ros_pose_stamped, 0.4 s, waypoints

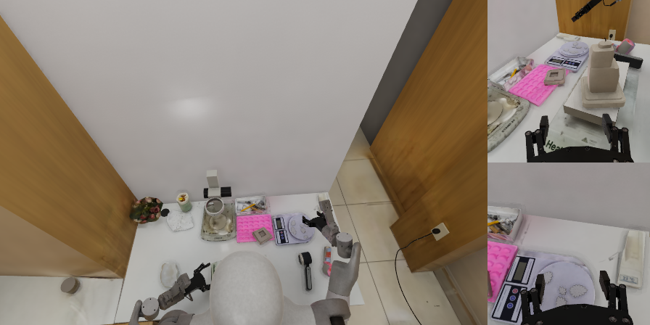R 462 -323 173, 79 22 -57, 26 -97 -2, 71. L 226 160 181, 50 -83 -26, -86 -50 -5, 71. Camera -52 4 1271, 62 -1 -78, -5 -100 -3
right_pose: {position: {x: 0.4616, y: -0.3227, z: 0.1725}, orientation: {x: -0.880, y: -0.112, z: -0.457, w: 0.068}}
right_gripper: {position: 0.0706}
left_pose: {position: {x: 0.2264, y: 0.1595, z: 0.1806}, orientation: {x: 0.682, y: -0.409, z: 0.536, w: 0.284}}
left_gripper: {position: 0.0706}

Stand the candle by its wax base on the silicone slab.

left_pose: {position: {x: 0.1873, y: 0.1386, z: 0.2069}, orientation: {x: 0.649, y: -0.397, z: 0.555, w: 0.337}}
